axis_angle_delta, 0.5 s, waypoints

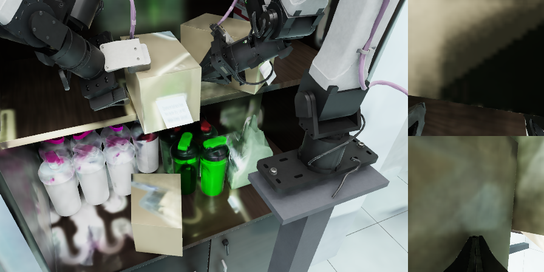R 285 -212 510, 50 68 -53, 11 -66 -74, 0. L 316 -56 509, 47 -53 -70, -82 3 -57, 85. Camera -287 29 830, 72 -33 -61, -40 -92 3

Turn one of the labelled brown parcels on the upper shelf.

right position: 0.0 0.0 0.0; rotation: -0.86 0.45 0.23 0.1
left position: 0.0 -0.2 0.3; rotation: -0.82 -0.40 -0.41 1.0; gripper: 8.4
